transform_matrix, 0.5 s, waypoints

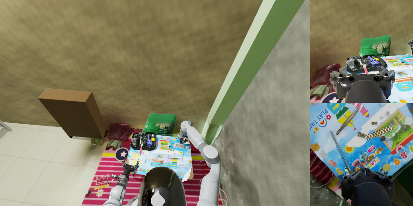R 645 -213 21, -1 -1 -100, 65 76 -1, 3. L 417 223 124, 95 -12 -27, -13 -99 -2, 97. Camera -43 26 1274, 70 4 -71, 9 -100 3
right matrix: -0.758 0.653 -0.009 0.645 0.653 0.758 -0.010 -0.213 0.000 -0.014 -1.000 0.021; gripper: 0.003
left matrix: 0.268 -0.134 0.954 0.417 -0.056 -0.991 -0.123 0.223 0.962 -0.020 -0.273 0.124; gripper: 0.097

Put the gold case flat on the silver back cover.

right matrix: -0.596 0.803 -0.009 0.513 0.803 0.596 -0.001 -0.077 0.005 -0.008 -1.000 0.038; gripper: 0.000
